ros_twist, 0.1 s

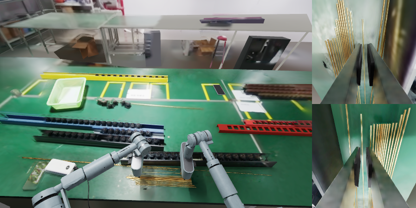R 495 -159 30, 1 0 -100, -100 4 -1, 9. L 507 84 26, -1 1 -100, 100 -5 -1, 8. Base. Camera 121 -1 871, 75 -1 -66, 0 -100 1

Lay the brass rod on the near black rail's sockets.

right_twist: {linear: {x: 0.000, y: 0.000, z: -0.006}, angular: {x: 0.00, y: 0.00, z: 0.00}}
right_gripper: {position: 0.008}
left_twist: {linear: {x: 0.003, y: 0.000, z: -0.013}, angular: {x: 0.00, y: 0.00, z: 0.00}}
left_gripper: {position: 0.007}
cmd_vel: {linear: {x: 0.000, y: 0.000}, angular: {z: 0.00}}
